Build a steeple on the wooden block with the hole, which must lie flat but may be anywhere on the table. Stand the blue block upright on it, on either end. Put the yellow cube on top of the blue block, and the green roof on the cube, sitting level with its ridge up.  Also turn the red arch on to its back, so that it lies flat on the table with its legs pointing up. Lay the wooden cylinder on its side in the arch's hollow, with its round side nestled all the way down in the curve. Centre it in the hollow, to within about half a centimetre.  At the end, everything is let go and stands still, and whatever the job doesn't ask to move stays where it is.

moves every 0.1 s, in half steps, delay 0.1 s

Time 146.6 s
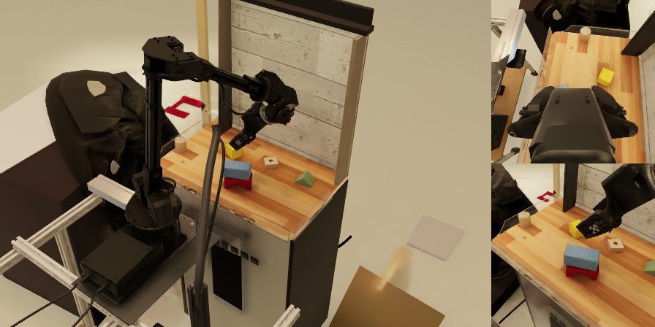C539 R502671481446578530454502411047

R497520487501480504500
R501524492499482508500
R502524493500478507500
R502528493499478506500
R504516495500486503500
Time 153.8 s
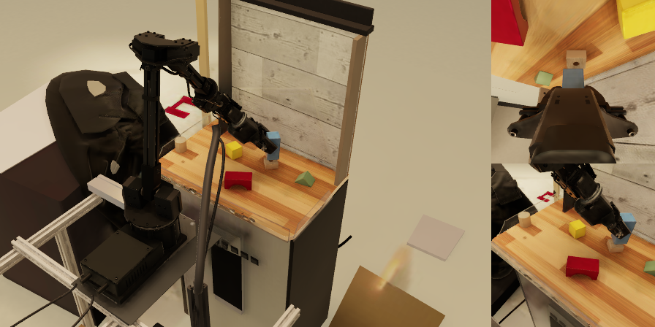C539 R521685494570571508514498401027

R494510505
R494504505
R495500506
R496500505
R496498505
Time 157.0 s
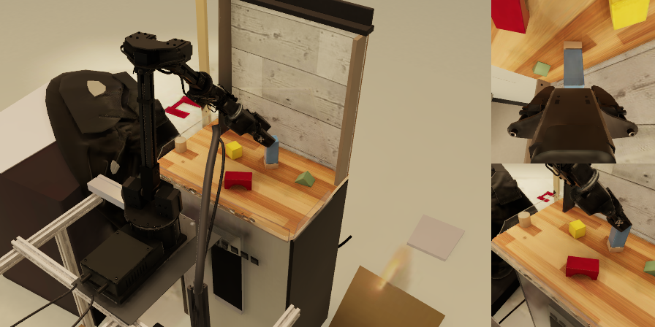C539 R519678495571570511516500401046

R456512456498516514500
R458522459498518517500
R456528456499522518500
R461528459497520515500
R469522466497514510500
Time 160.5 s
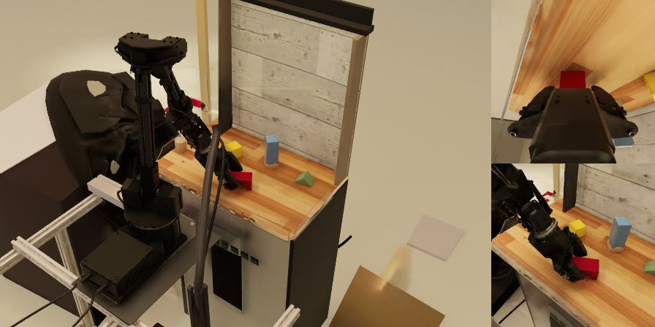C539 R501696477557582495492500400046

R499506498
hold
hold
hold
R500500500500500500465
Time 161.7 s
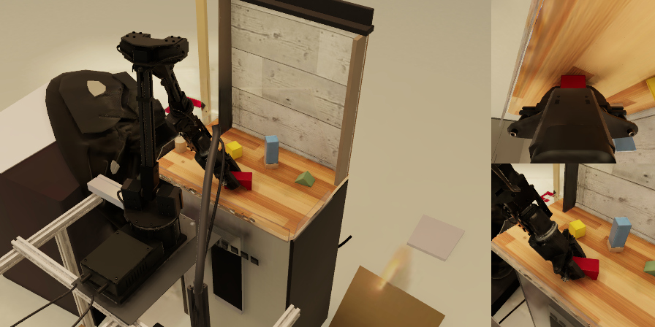C539 R501697477557582495493498400029

R501466502505508519490
R506468505510510530490
R513474500508512534490
R517472502511514534490
R520474503511516534490
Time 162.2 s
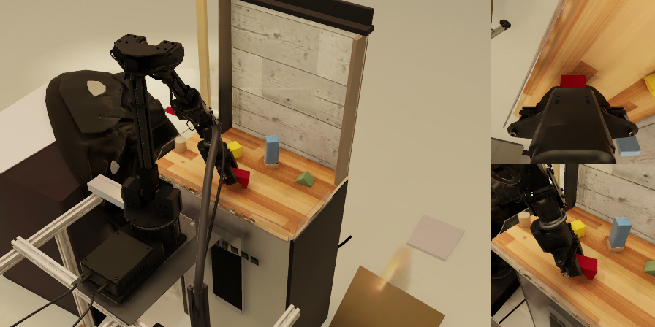C539 R499693476535593493494495400029

R522476503511516534490
R523478500508514534490
R523478500508514534490
R523480500509514536490
R523484500509514536490
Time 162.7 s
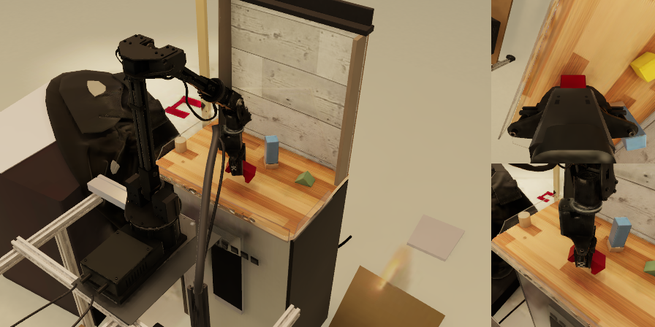C539 R502687477505600499487499401029

R523488500509512536490
R523488500511512537490
R524488499511512537490
R524490499511512537490
R524494502511512537490
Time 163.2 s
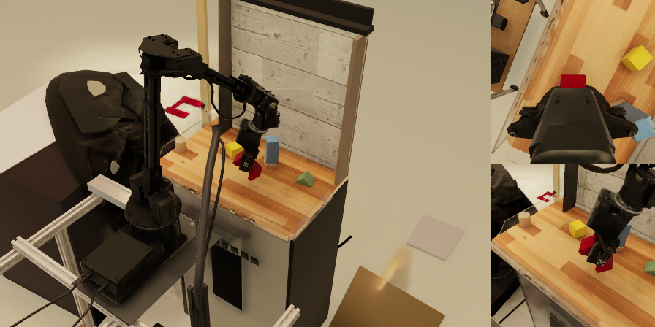C539 R506685476473596505480500402029

R526496501511510537490
R524504499512510536490
R520508500512510536490
R516512501513510537490
R511516502515510536490
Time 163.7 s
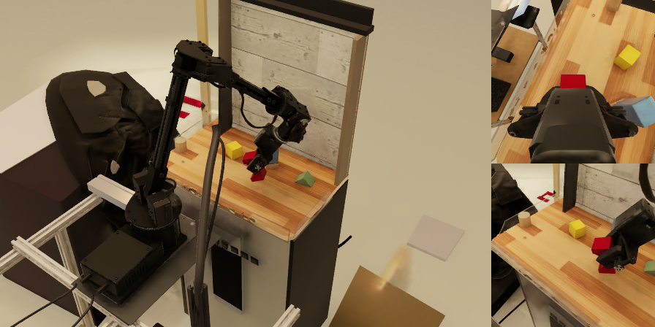C539 R510686477442580516473500404029

R510518500515510536490
R507514500514510532490
R507510500509508521490
R506508501508506514490
R507508502508504511490
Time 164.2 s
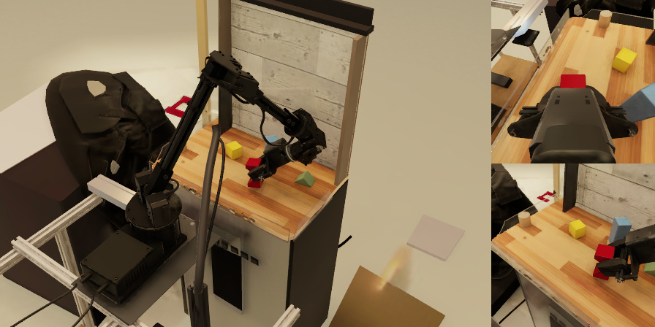C539 R510690477427565523469499405029

R508510501507504510490
R507510502507506510490
R507504502508506507490
R506500501506504501490
R506500501
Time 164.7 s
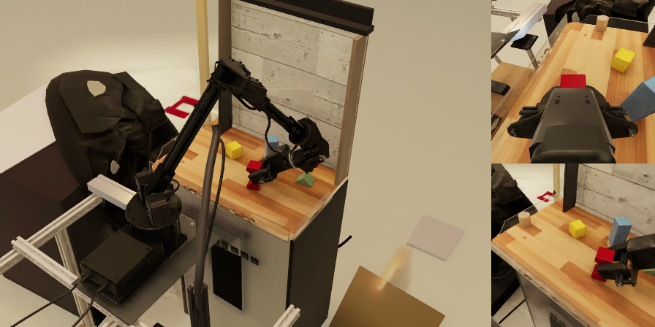C539 R510692477423559526467500405029

R506498501
R506498501
R506498501
hold
hold
hold
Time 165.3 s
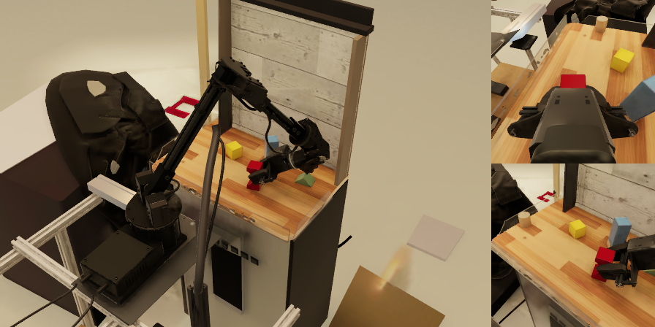C539 R510692477423558527467501406029

hold
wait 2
R500500500500500500519
R500500500500500500519
R500500500500500500514
hold
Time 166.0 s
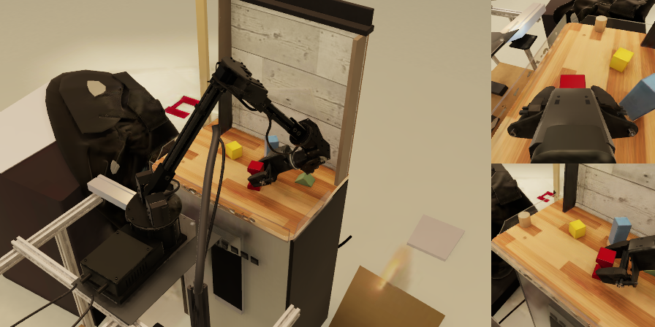C539 R511692477423558528466501406046

hold
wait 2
R500492500496500488500
R500484500490500477500
R499482498487498467500
R496482498485498464500
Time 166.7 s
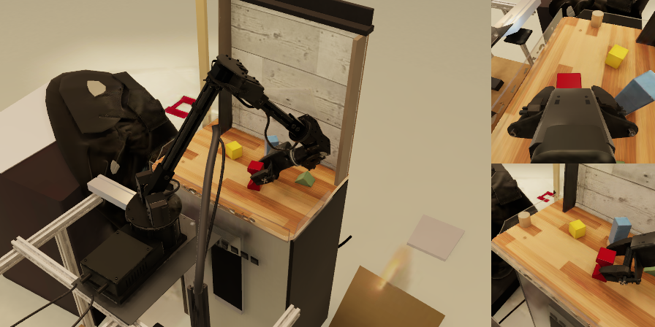C539 R513690477433568529464504407046

R492484499484496462500
R490484500484496462500
R492484499484498462500
R492486499484496462500
R490484500484496462500
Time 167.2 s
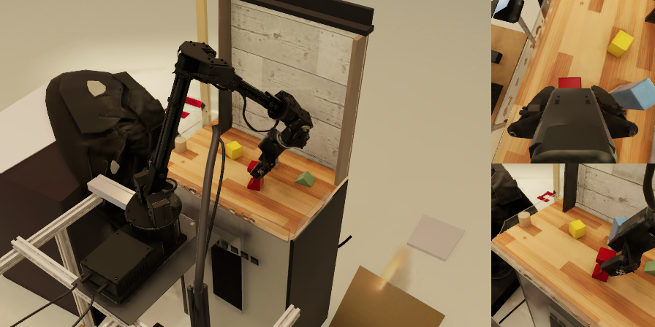C539 R513687477455587519464502407046

R490484500484496462500
R490484500485494461500
R490486500485494461500
R490486500485496461500
R490484500485496461500
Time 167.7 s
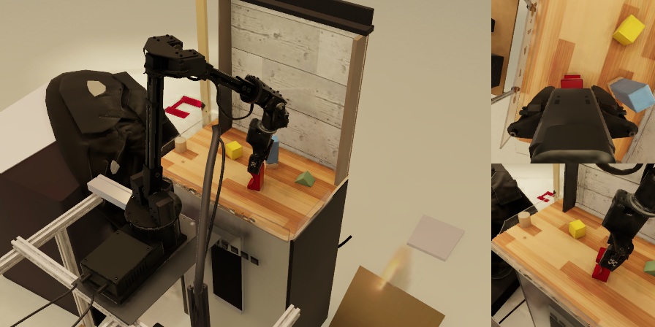C539 R512684476486599506465500406046

R488492501487494463500
R488502501487494463500
R490508500485494464500
R491508502485494464500
R492510503487494463500
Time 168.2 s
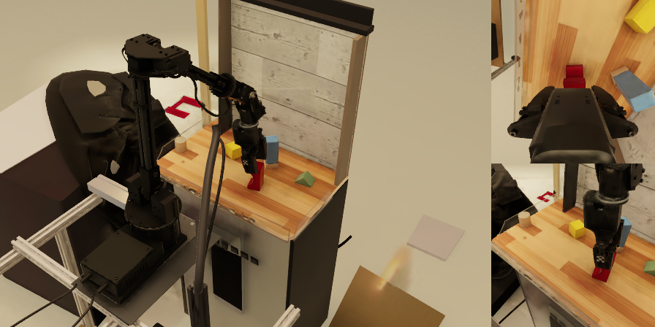C539 R511685476519598492464499407046

R492510503487492463500
R494512502485492464500
R492512503483492465500
R493516500482494466500
R494516502483492465500
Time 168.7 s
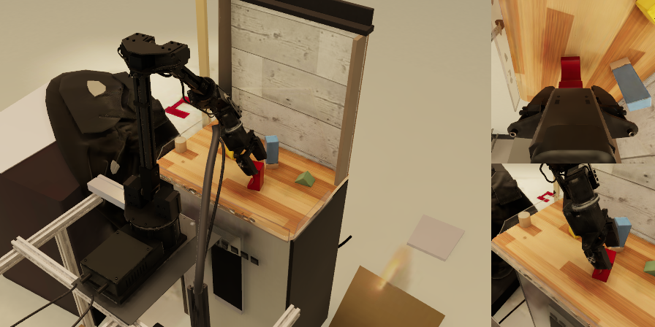C539 R512686477550585483465502407046

R493516498485494474500
R492518499488494481500
R494518499489496483500
R494512499493496490500
R494504499495496496500
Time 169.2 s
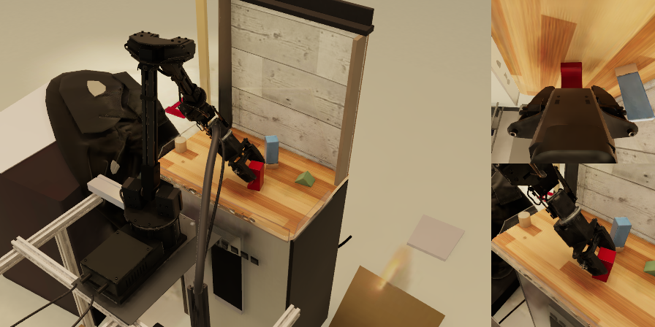C539 R511691477565572476465500406046

hold
hold
hold
hold
hold
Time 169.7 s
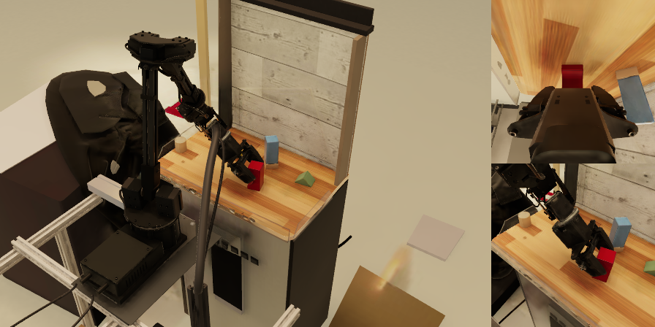C539 R511691477566571475466499406046

hold
hold
hold
R500502500500498500464
R500502500500500500464
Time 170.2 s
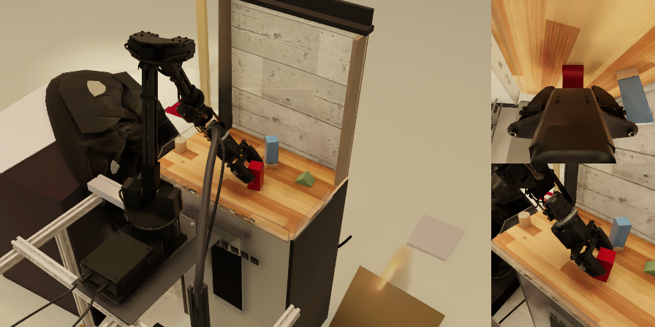C539 R511691477566571475467498406040

R501500502500500500478
R500500500501500502483
R500500500501500502483
R500500500500500500483
R500490500506502511490
R498480501510504523490
R498476501513508530490
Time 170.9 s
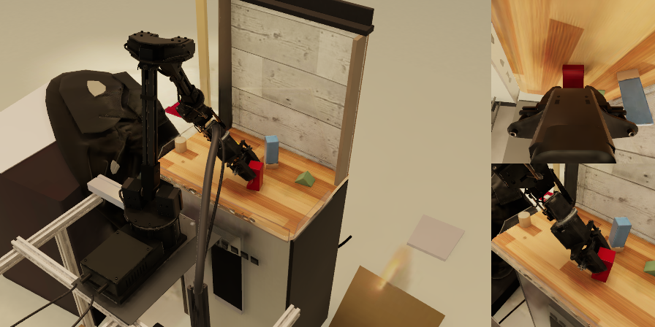C539 R510690476564573475468495405029

R504474502520512533490
R501476504523514533490
R499476508523512533490
R494486509523510533490
R494490512521512531490
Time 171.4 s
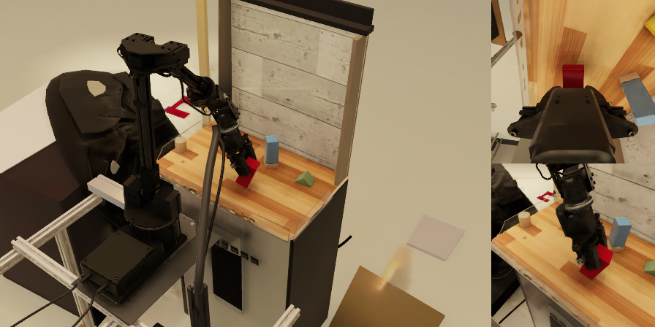C539 R507687475535592480463494407029

R491496512520512533490
R491500512521510531490
R493502508521512531490
R493504508520512533490
R494506509521512531490
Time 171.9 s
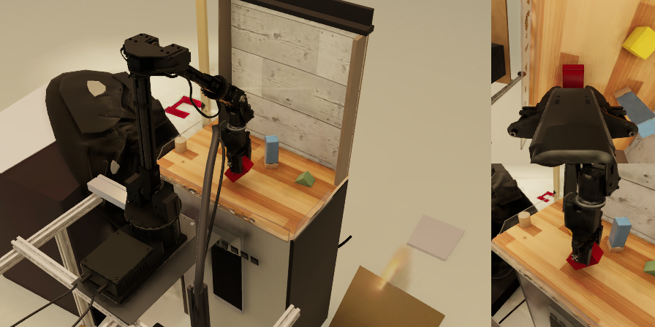C539 R503688479505600496458499409029

R495506506521510531490
R494510505518510534490
R495510506518512534490
R493510508521512534490
R494510505521510534490
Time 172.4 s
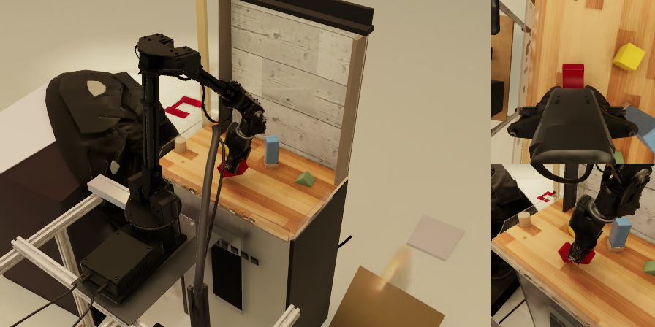C539 R499690481476596514452501412029

R496510505521510531490
R496512505521512531490
R496512505523510533490
R498514504520510530490
R502510503513508520490
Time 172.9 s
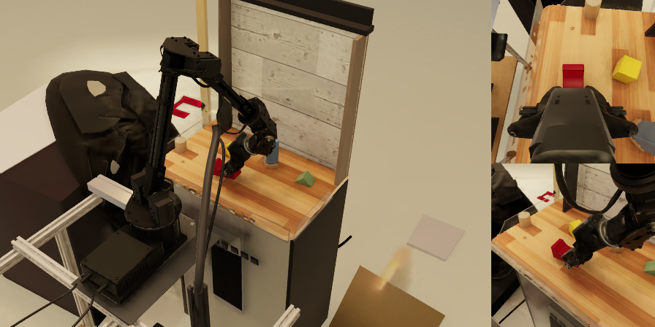C539 R496693482451581533447502415029

R506510501508506511490
R507510502509504508490
R506512501508506511490
R504510502508504511490
R506506501506504505490
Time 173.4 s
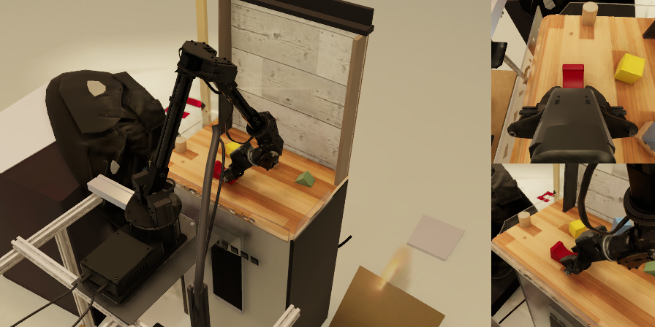C539 R495696482443572539444501417029

R508502501
R508500501
R506500501
R506500501
R507500502
R506500501
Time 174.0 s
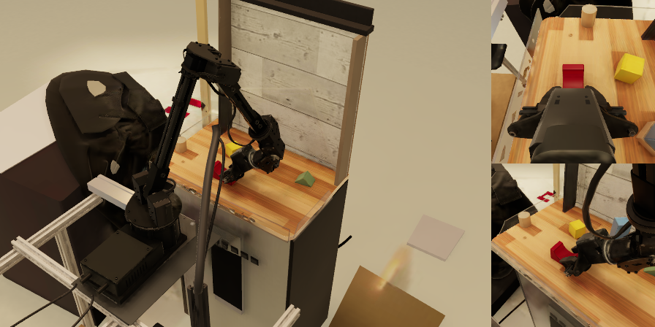C539 R495696483442570541444502417029

hold
hold
hold
hold
R500500500500500500519
R500500500500500500519
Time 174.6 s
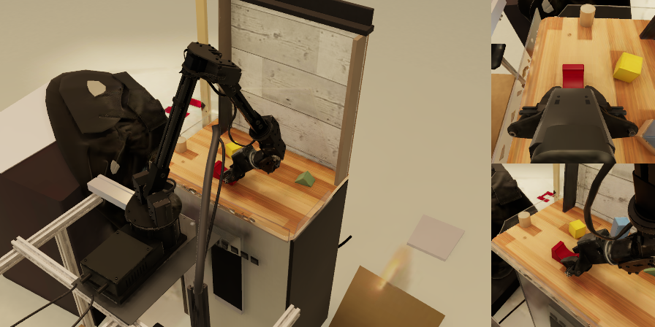C539 R496696483442570541443502418032

R500500500500500500514
hold
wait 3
R500482500
R500464500
R494444505
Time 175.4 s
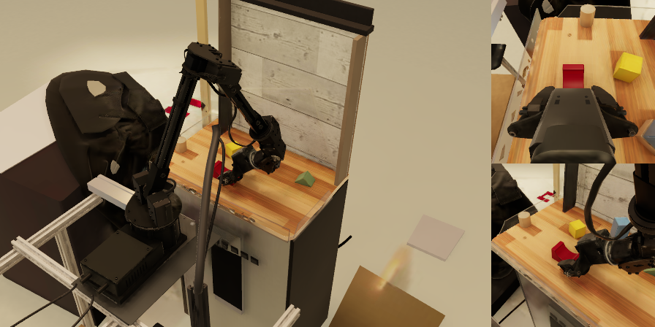C539 R496695483442570542443502418046

R490424513
R470442530499500496500
R453466544
R444480545
R445492547
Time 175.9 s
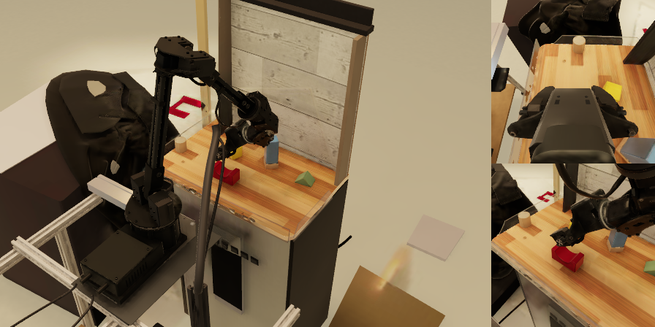C539 R491682489443570544442503419046

R442502549
R440508546
R438510544497498500500
R440514543
R445512537
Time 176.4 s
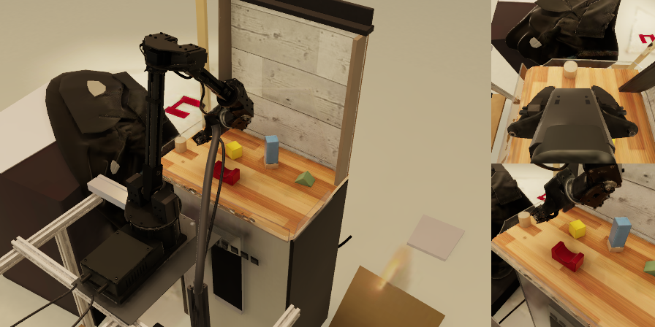C539 R480682502445570546441506420046

R462510519
R471510515
R473512518
R471512517
R473510513
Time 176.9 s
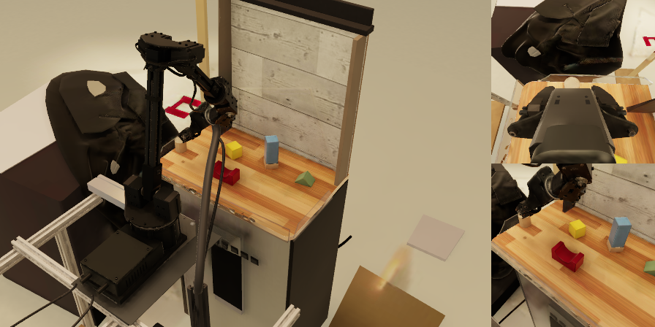C539 R472685508444570544442504419046

R478508511
R488506507
R489508506
R489512506
R489514506
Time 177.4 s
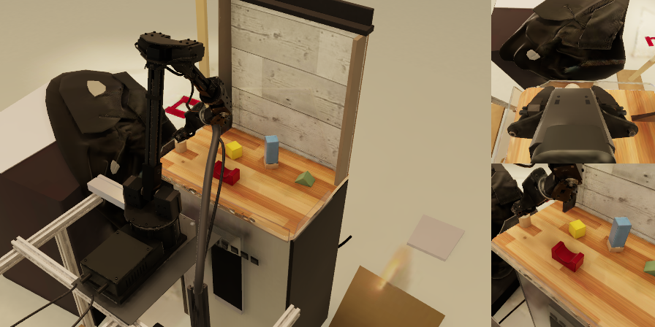C539 R469686510444570544441503419046

R488516507
R489512506
R491506502
R494502499
R494502499
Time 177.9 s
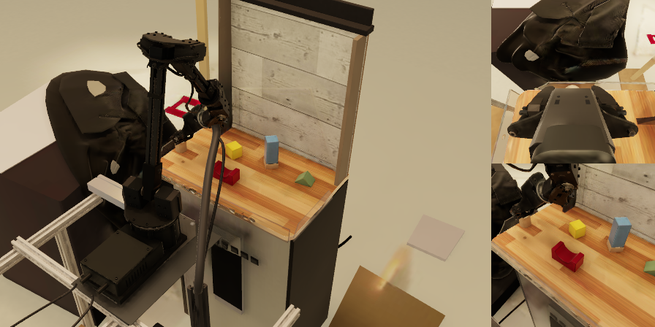C539 R468689511444570543441502420046

R496502501
R496502501
R496500498
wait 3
R499508498
R498518497499500498500
R496524495
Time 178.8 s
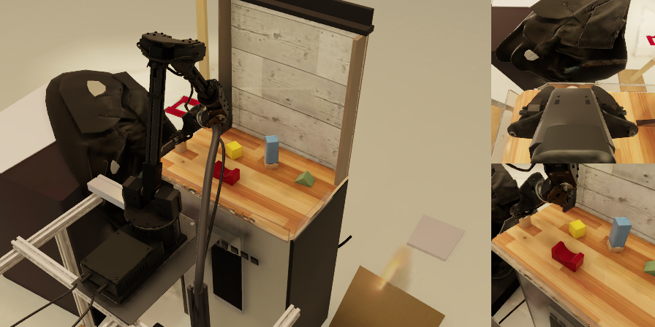C539 R468689511444571544441503419046

R495524494497502502500
R496516495
R499514496
R498516494
R498516494496500501500
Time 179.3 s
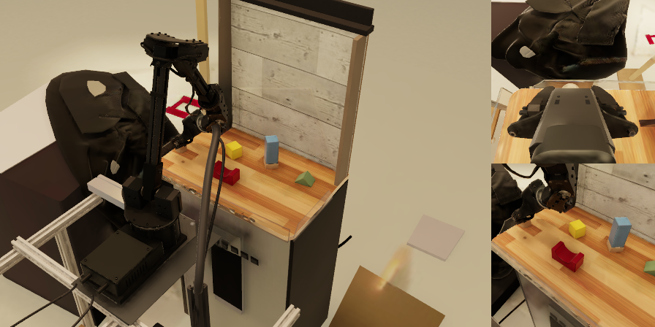C539 R468693512445570544441504420046

R498516494
R497518492
R498518494
R498512494
R498506494
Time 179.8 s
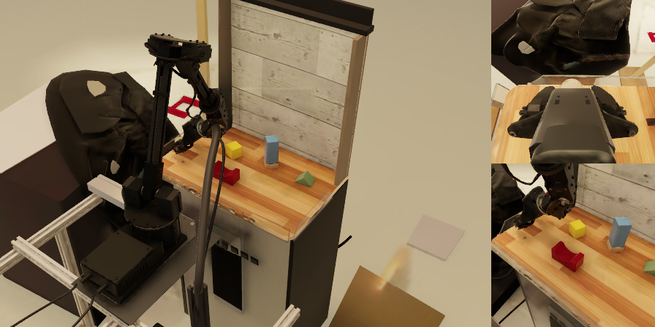C539 R468696511444571543441503419046

R499504496
R499504496
R499504496
R498502497
hold
hold
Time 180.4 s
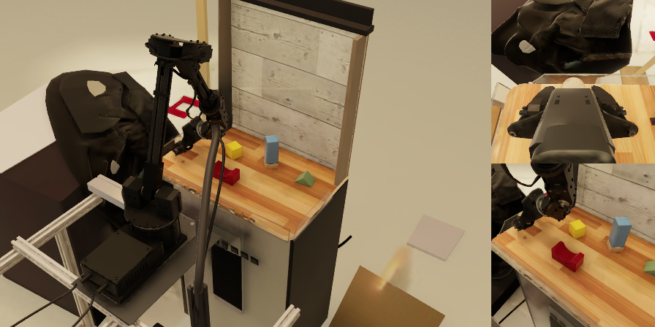C539 R467696511444571543441502419046

hold
R500500500498500501464
R500500500500500500464
R499500498500500500478
R500500500500500500485
R500500500500500500485
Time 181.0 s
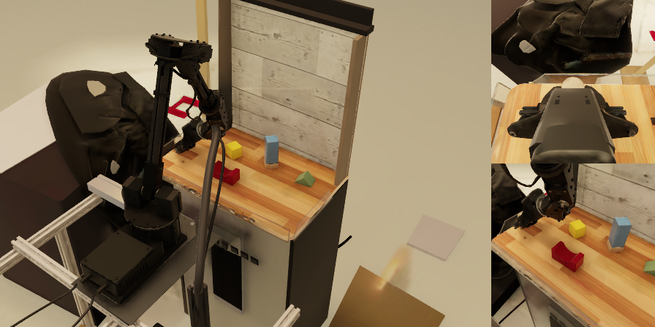C539 R467697511444571543441502419027

R500500500500500500485
R500486500496506495490
R503472500492514489490
R505470496487520483490
R506468495487522480490
R508474491484522479490
R512476489483522481490
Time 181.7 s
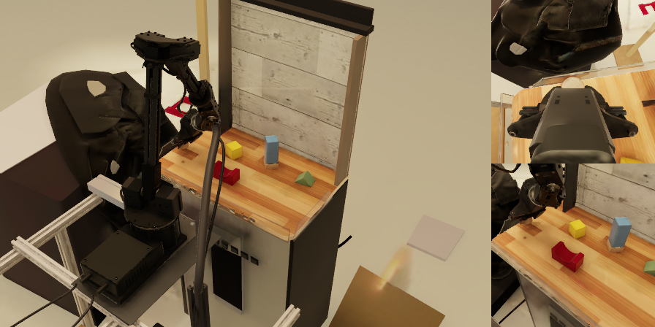C539 R469692509462583541425499434027

R514478489483522481490
R517482487483522481490
R517484487482522483490
R517486487481522485490
R519486488479522486490
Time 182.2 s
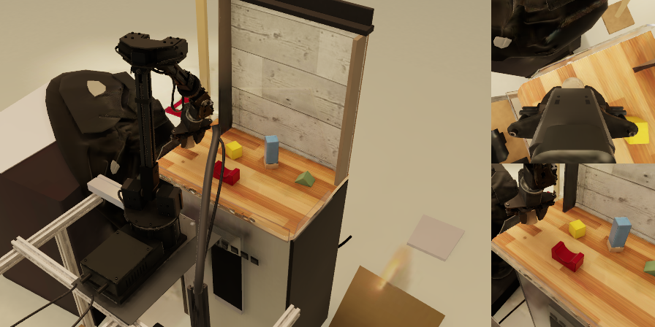C539 R473690505481593531413498451027

R517486489479522486490
R519486488477524487490
R517486489479522489490
R519486488477522490490
R520488490477524493490
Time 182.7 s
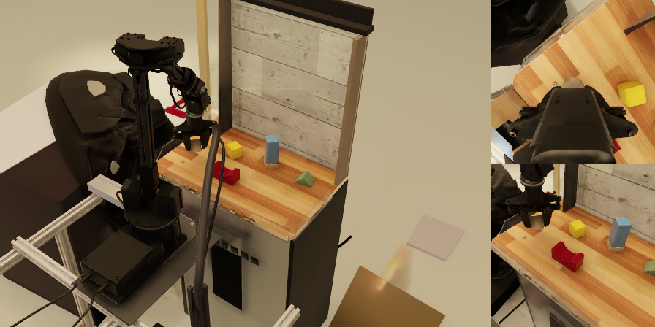C539 R477689500495599512404499472027

R522490489475524494490
R523490487475524494490
R523494485474526495490
R523496485474526495490
R525494486473528498490
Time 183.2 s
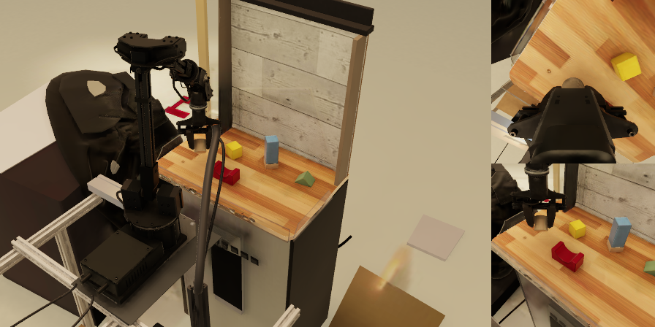C539 R480687497499600490400498493027

R528494484472528499490
R528494484473528501490
R528496484473528501490
R528496484474530502490
R529496483472530503490
